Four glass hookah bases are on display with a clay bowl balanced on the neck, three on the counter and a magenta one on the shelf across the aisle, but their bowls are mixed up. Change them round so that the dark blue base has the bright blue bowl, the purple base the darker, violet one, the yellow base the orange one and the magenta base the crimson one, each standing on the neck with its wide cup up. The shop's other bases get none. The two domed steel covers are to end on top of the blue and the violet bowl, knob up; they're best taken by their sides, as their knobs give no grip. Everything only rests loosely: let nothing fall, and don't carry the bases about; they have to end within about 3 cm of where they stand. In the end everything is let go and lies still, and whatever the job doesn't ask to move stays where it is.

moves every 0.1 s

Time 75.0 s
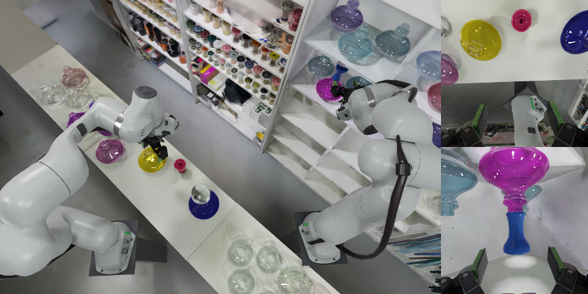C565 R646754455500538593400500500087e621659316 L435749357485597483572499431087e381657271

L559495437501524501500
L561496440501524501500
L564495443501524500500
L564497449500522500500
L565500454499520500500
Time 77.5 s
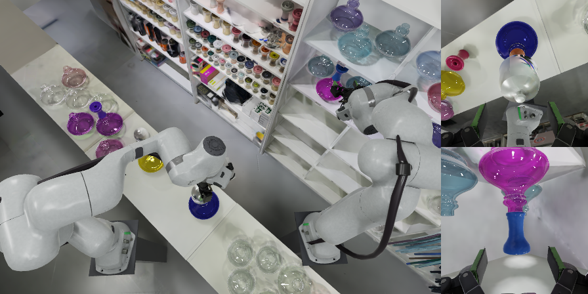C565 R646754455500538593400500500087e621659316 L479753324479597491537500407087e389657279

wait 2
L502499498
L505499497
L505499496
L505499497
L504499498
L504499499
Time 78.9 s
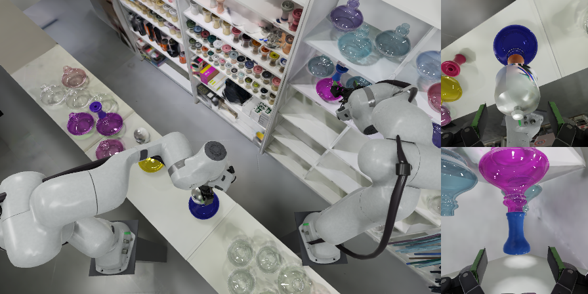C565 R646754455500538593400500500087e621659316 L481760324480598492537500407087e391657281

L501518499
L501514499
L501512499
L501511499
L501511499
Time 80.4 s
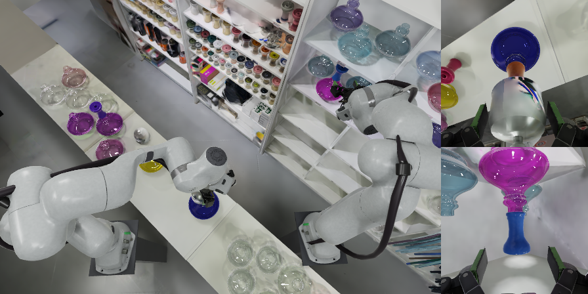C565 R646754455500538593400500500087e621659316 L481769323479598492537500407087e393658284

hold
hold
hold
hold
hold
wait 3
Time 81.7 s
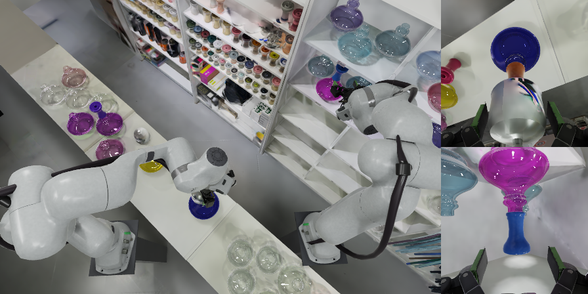C565 R646754455500538593400500500087e621659316 L481770323479597492537500407082e393658285

L500498501500500500460
L501497500500500500460
L501496500500500500460
L501495500500500500460
L501493500
L501492500
L500483500
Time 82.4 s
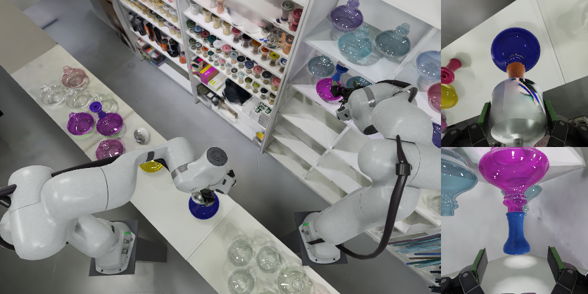C565 R646754455500538593400500500087e621659316 L481770324479598492537500407077e393658284

L500475500
L492472505
L483472510
L469476520499498501490
L457479528499497501490
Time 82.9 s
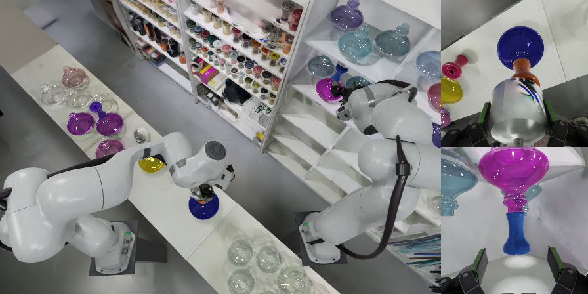C565 R646754455500538593400500500087e621659316 L478764328479597492539501408077e392657283

L443483538499491500490
L432487543499486499490
L424489546498482499490
L422489546498479498490
L423490544498478498490
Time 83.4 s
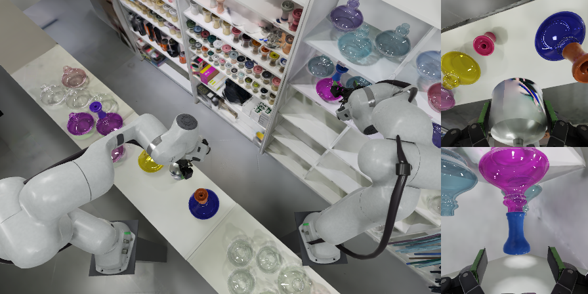C565 R646754455500538593400500500087e621659316 L454761349480597489558503419077e386657278

L425490543498478497490
L427492542498478498490
L427492543498478498490
L428493545499478499490
L428494547499479499490
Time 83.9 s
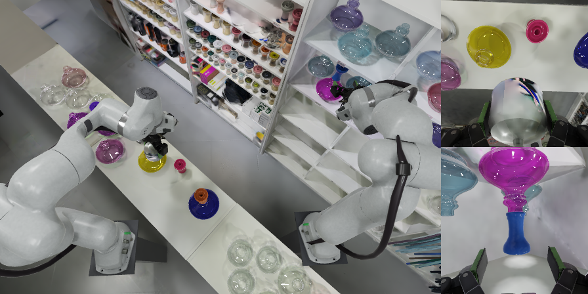C565 R646754455500538593400500500087e621659316 L426760369486598483581501441077e384657279

L430495548499479499490
L433496551498478499490
L436497556498478499490
L438499560498477499490
L439500563498476499490
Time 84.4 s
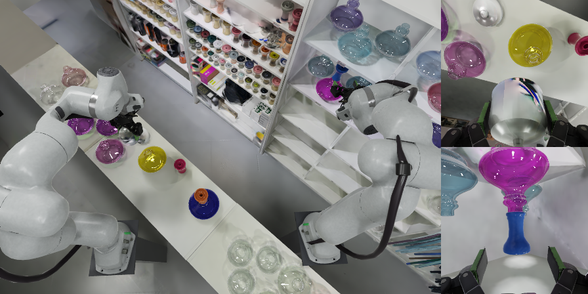C565 R646754455500538593400500500087e621659316 L398759387493598480594501467077e382657288

L439501564498476500490
L438502565498476500490
L438502564498476500490
L438502564498476500490
L438502564497476500490
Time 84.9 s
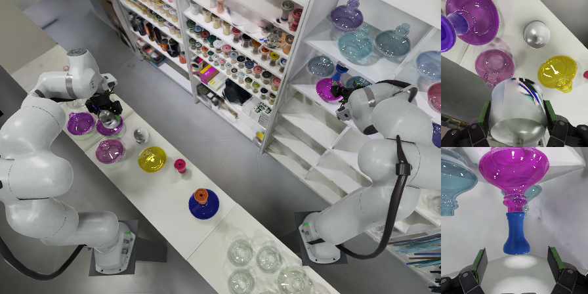C565 R646754455500538593400500500087e621659316 L372761409499598480600500498077e377660308

L441502560497478500490
L446502558497480499490
L456502551497485499490
L465502545497489498490
L477502535497494497490
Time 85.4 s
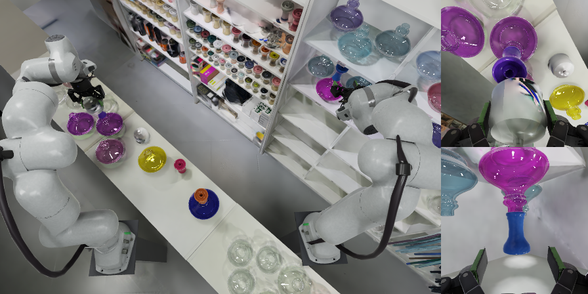C565 R646754455500538593400500500087e621659316 L349764427501598480598502518077e371668326

L486503527497496497490
L496500516498498496490
L503497508498499496490
L507494503498499496490
L508492500498499496490
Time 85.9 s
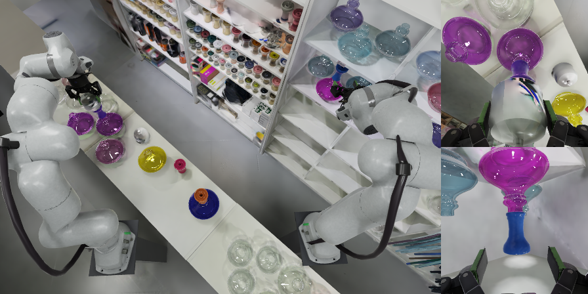C565 R646754455500538593400500500087e621659316 L344766433501598479598503520077e369673333

L508493499499499496490
L508494499499499496490
L507496500499500497490
L505497500
L503499500
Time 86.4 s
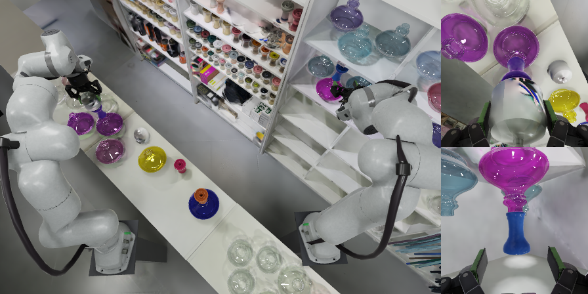C565 R646754455500538593400500500087e621659316 L346764432505597478598500522077e369673333

L502501501
hold
hold
hold
hold
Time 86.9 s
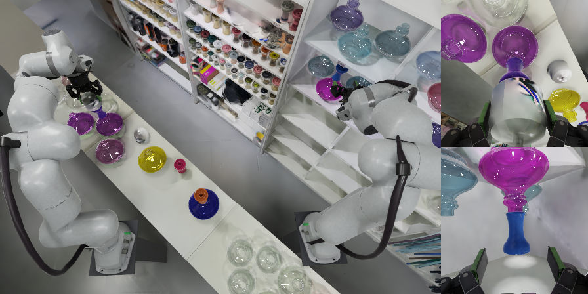C565 R646754455500538593400500500087e621659316 L347764433505597477598500521077e369674334

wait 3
L500504500
L500509500
L500512500
L499514500
L499512501
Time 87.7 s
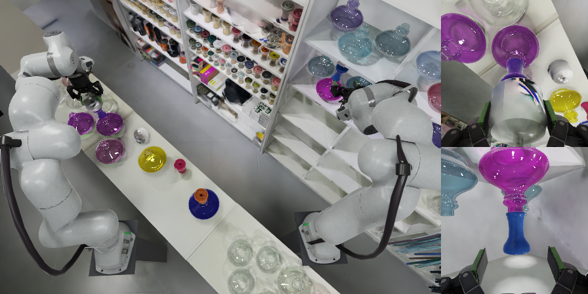C565 R646754455500538593400500500087e621659316 L347767432505597476598500521077e369674335

L499509501
L499506502
L499504502
L500503502
L500503501
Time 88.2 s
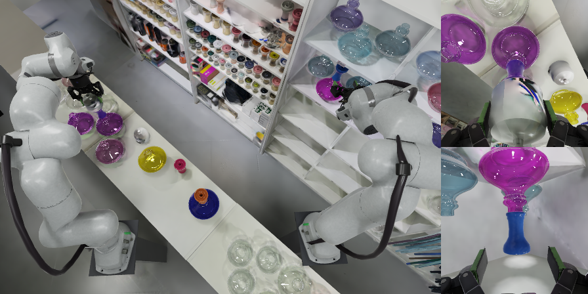C565 R646754455500538593400500500087e621659316 L346768433505597476598500521077e369675335

L500503500
L500503498
L500502497
L501500497
L501498497
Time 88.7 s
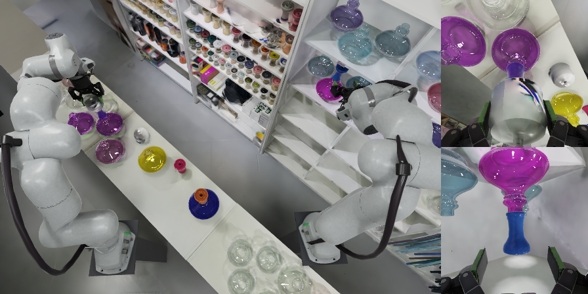C565 R646754455500538593400500500087e621659316 L346769433505597477598500521077e369675335

L501497498
L500496498
L500497498
L500498498
hold
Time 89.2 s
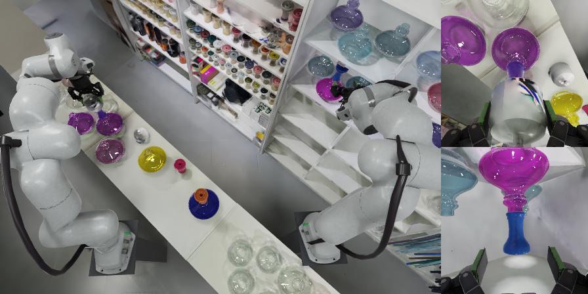C565 R646754455500538593400500500087e621659316 L346768433505597478598500521077e369674334

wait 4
L500502501
L500503501
L500504501
L500505501
L500504501
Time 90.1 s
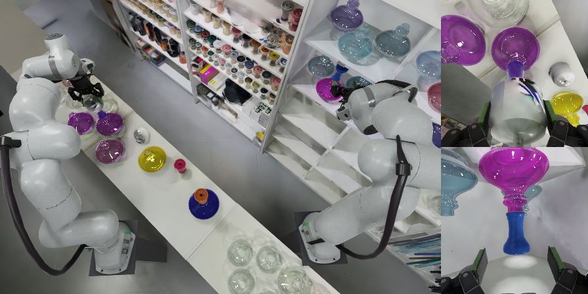C565 R646754455500538593400500500087e621659316 L346769432505597478598500521077e369674334

L500503502
L500501502500500500514
L500501502500500500511
L500500502500500500511
L500498502500500500509
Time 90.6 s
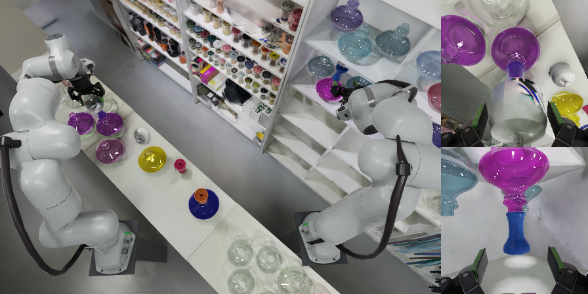C565 R646754455500538593400500500087e621659316 L346769432505597478598500521087e369674334

L500489502
L500480502
L500463501
L501448500
L506442494498501500500
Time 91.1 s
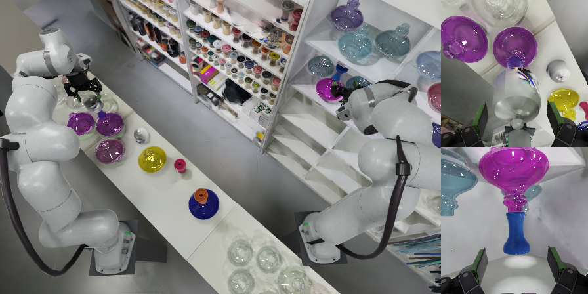C565 R646754455500538593400500500087e621659316 L347759433505598479598500521087e370672331

L510443489498502500500
L522460478498505500500
L532477469498508500500
L546497455497513500500
L555511442497518501500
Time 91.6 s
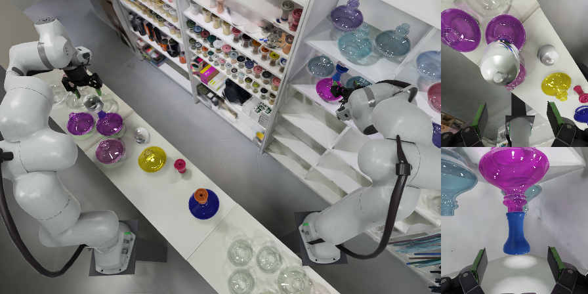C565 R646754455500538593400500500087e621659316 L357746425505598479599498512087e373666322

L560519434498521502500
L561522430500523503500
L559521428501524504500
L557520429501524505500
L556518431502525505500
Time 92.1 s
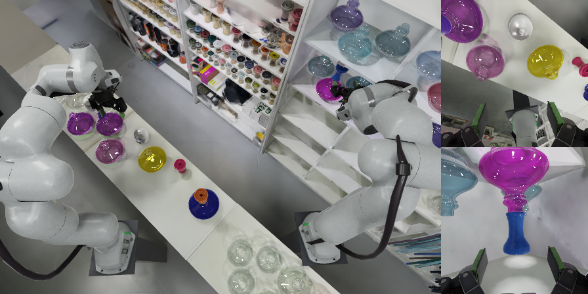C565 R646754455500538593400500500087e621659316 L385754402501597476599495484087e379659303

L555516434502525505500
L556514437503525505500
L556512439503525504500
L558509440503525503500
L560508441502525502500
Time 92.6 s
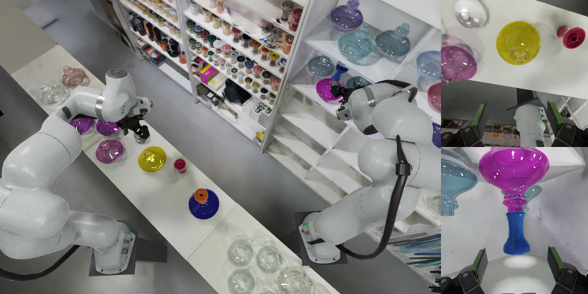C565 R646754455500538593400500500087e621659316 L410760379491597478589498454087e383656285

L563506442502524501500
L565505443502524501500
L566504444502524500500
L567504444502524500500
L567503445502524500500
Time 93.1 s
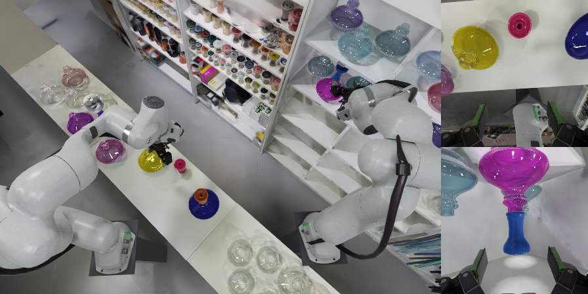C565 R646754455500538593400500500087e621659316 L437763357484597483570499429087e384657276

L568503445502524500500
L569503446501524500500
L570503446501523500500
L570503449500521500500
L572504453499518500500
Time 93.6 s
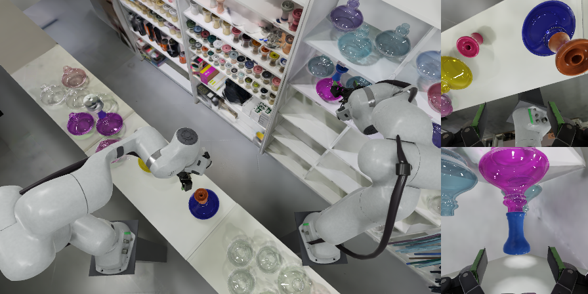C565 R646754455500538593400500500087e621659316 L460765335479597492544502410087e385657273

L567505460498512500500
L561507466498507500500
L549509477498503500500
L539510485
L527506494
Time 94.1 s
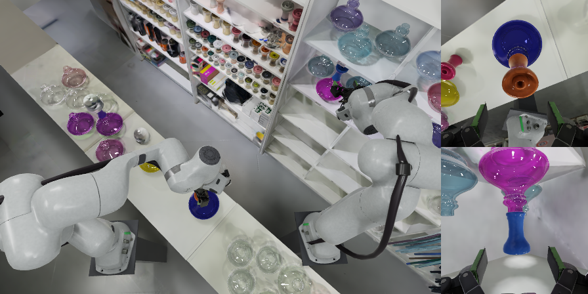C565 R646754455500538593400500500087e621659316 L477769323480598491535499406087e390657280

L519502500
L514499503
L512497504
L510497503
L507498501
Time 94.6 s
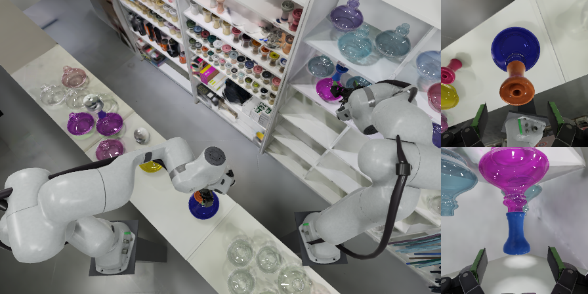C565 R646754455500538593400500500087e621659316 L481769324480598492536500407087e393657283

L503500500
hold
L497500499
L496499499
L497498500
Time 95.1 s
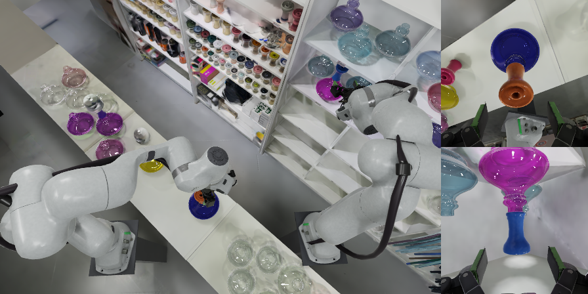C565 R646754455500538593400500500087e621659316 L481769324479597491536499407087e394658285

L498498500
L498498500
L498498501
L498499501
L498499501
L498499501
L498499501
L498499501
L498499501
L498499501
L498499500
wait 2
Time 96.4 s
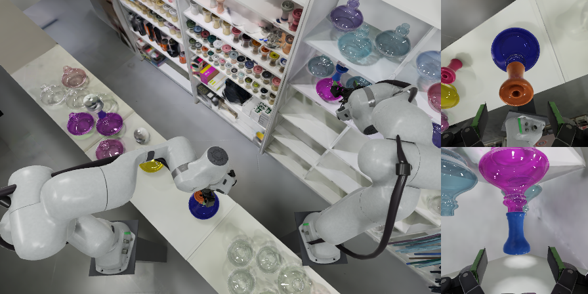C565 R646754455500538593400500500087e621659316 L481768324479597492536500407087e393658284

hold
L499502500
L499502500
R501502508 L499507500
R501505517 L500513500
R502508529 L501520501
R503512539 L504526502
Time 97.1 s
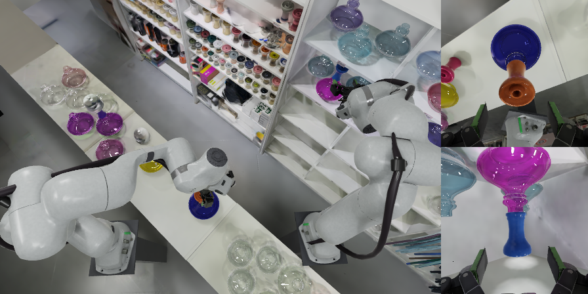C565 R646755459500537593400499500087e619660319 L479771323478597492536500407087e393658285

R502516544 L506527502
R501519546 L508527501
R500518541 L510523500499500499487
R501516536 L511519500499500499487
R503512527499499499474 L511514499499500499487
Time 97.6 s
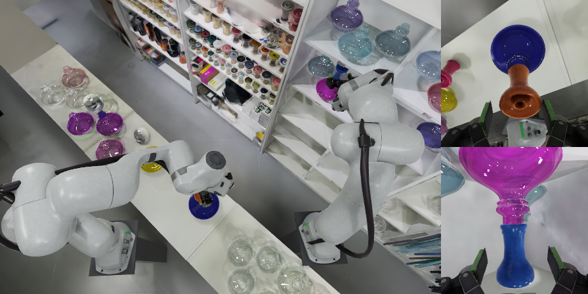C565 R645760472500538593400500500087e609665333 L478777324478597492535501406075e395658286

R505507521500499500474 L511511499
R505503513500500500474 L511509499
R505499508501500501490 L511508499
R503497505 L511508499
R503497503 L511508499
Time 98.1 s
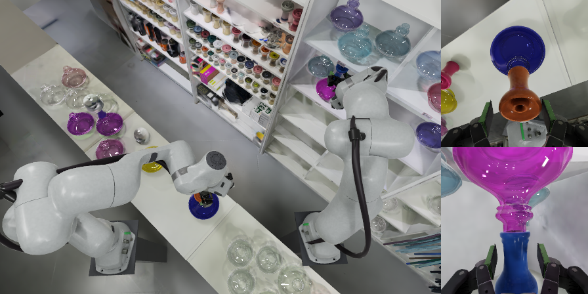C565 R646762475500538592400501500061e606668338 L479778324478597492535501406074e395658287

R502497503 L509507499
R502497503 L507505499
R502497503 L505502500
R501498502 L504499501
L503497501
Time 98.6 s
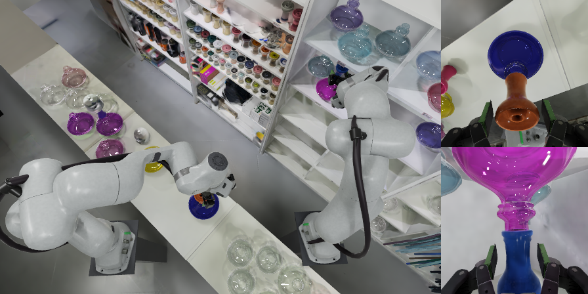C565 R647762476500537593400500500061e607668338 L481780324479597492535500406074e397658290

L501496501
L499497501
L498498500
L497499500
L497499500
L497499500
L497499500
L497499500
L498499500
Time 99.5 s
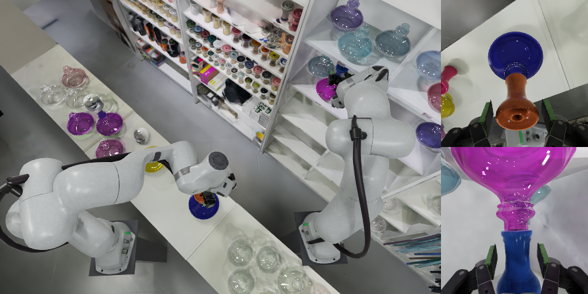C565 R646762476500537593400500500061e607668338 L481779324479597491535499406074e397659290

hold
hold
hold
R500499499500500500460 L499498500500500500460
R500499499500500500460 L499497500500500500460
R500499499500500500460 L500497500500500500460
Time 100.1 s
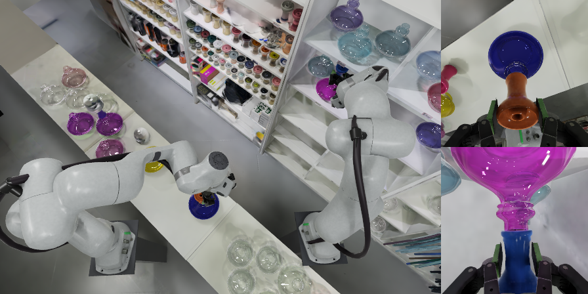C565 R646762476500537593400500500041e607668338 L481779324478597491536499407057e397658290

R500499499500500500460 L500497500501500500460
R500497499500500500463 L500496500501500500460
R500496499500500500463 L500495500501500499460
R497490497500500500463 L500486500501500499460
R495485494 L500477500
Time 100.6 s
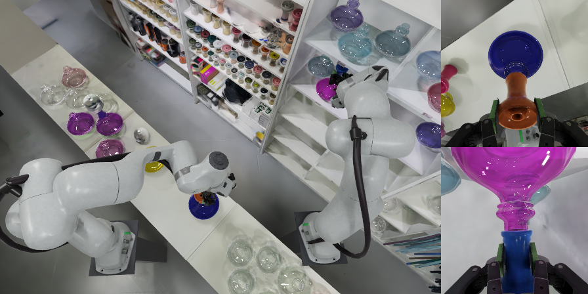C565 R646762476499537593400500499037e607668338 L481778324478597491535500406054e396658289

R483485484 L493474506500499499490
R471487474500498500490 L487474510
R453491458500494500490 L475481520499494499490
R441495445501490500490 L466488527498491498490
R432497433501483500490 L452495537498484497490
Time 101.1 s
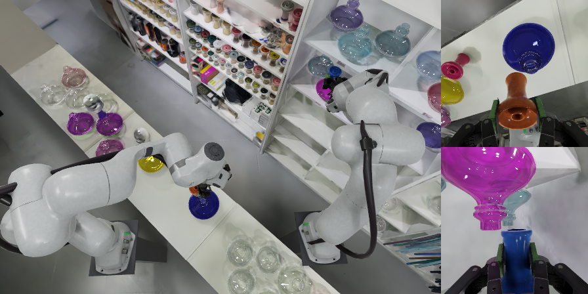C565 R634762468493540591400500492037e610664330 L474772332477597492542503409054e393658286

R426497426502478501490 L441500543498479497490
R421496423503472501490 L433502548498475496490
R419495423504469502490 L431502550498474495490
R418495423505468502490 L432501550499473495490
R418496424505467502490 L434501550499473494490
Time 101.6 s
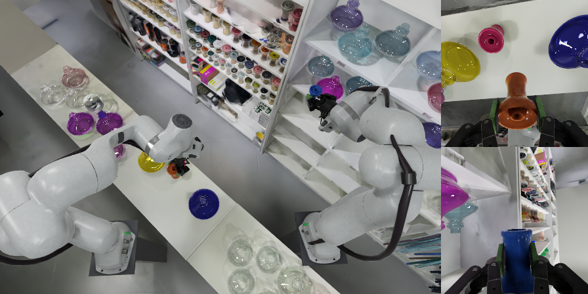C565 R607766443461541583409500458037e622658312 L448772353479596484569504428054e388657283

R417497425504466503490 L437501549500473494490
R418498426503466503490 L439502550500472494490
R419498427503466503490 L443502549501473495490
R420498428502466503490 L446503548502474496490
R422499428502466503490 L456505542502479497490
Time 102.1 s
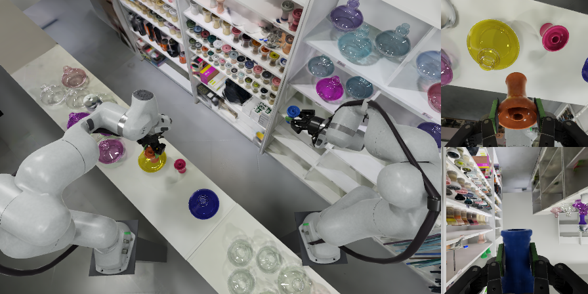C565 R578769416428540556438500421037e629657301 L422772371488597478590501456054e385657286

R423499429502466503490 L464507539502483497490
R424500431502467503490 L476510532501490498490
R424501432501468503490 L483511528501494499490
R425502433501470502490 L493510520
R426504433500471502490 L500508515
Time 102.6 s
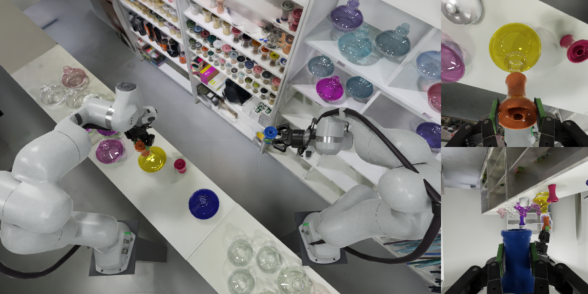C565 R550772389410538520478500402037e628657301 L411774379492597477594500467054e384657290

R427507434500472501490 L503506511
R427510436500473501490 L503504509
R428513437500476500490 L503503508
R427515439501478499490 L503503508
R426515443502481500490 L502503507
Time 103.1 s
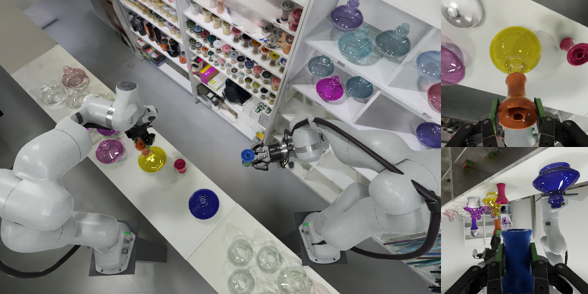C565 R524774360409538487513497401037e620657304 L411774380492597478595500467054e384657291

R423513446502483501490 L502503505
R422513447502486502490 L502503502
R421514448502488502490 L502501501
R424514451503491502490
R427514453503493502490
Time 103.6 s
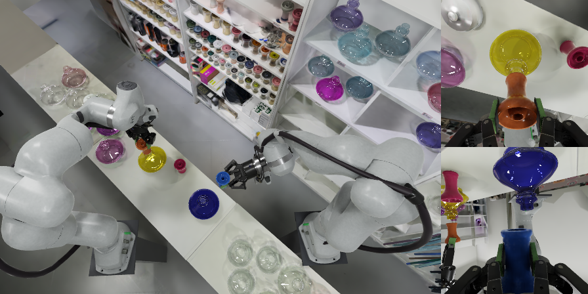C565 R498777335413537468533497406037e606658307 L412775381493597478595500467054e384657293

R437513462503496501490
R445512470503498500490
R457511482503501501490
R465510490503502501490
R477508499503503501490
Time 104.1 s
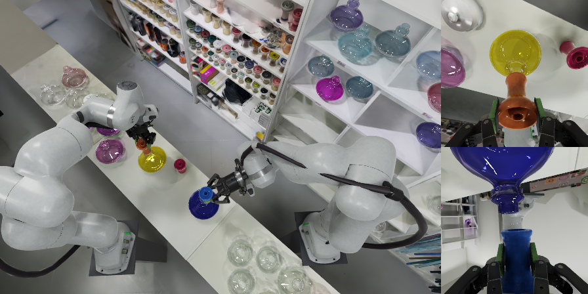C565 R482780321415537463539497408037e595660307 L412775381493597478595500467054e384657293

R485507505503504501490
R490504508503504501490
R492503508503504501490
R493502507503504501490
R493502506503503501490
